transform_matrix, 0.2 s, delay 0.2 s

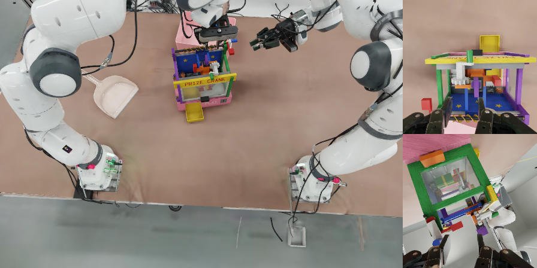R 485 -193 317, -37 88 -29, -89 -25 38, 38. L 388 -3 411, 3 0 -100, -22 98 0, 36. Camera -207 10 1090, 32 1 -95, 5 -100 1
right matrix: -0.257 -0.893 -0.370 0.485 -0.402 -0.250 0.881 -0.193 -0.879 0.375 -0.294 0.317; gripper: 0.038
left matrix: -0.976 -0.217 0.031 0.388 -0.217 0.976 0.003 -0.003 -0.031 -0.004 -1.000 0.411; gripper: 0.036

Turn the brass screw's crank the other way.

right matrix: -0.432 -0.853 -0.293 0.545 -0.276 -0.184 0.943 -0.196 -0.859 0.488 -0.156 0.316
left matrix: -0.976 -0.217 -0.002 0.388 -0.217 0.976 0.000 -0.005 0.001 0.001 -1.000 0.401
